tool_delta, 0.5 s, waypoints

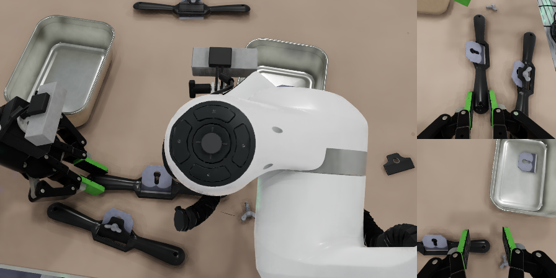R 20 680 418, 5 86 51, 100 -5 -1, 51. L -165 735 406, 70 72 -5, -7 0 -100, 26. Camera 752, 0 84 54, 100 0 0

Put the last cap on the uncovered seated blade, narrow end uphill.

R521689507510457476501 L500500500500500500482
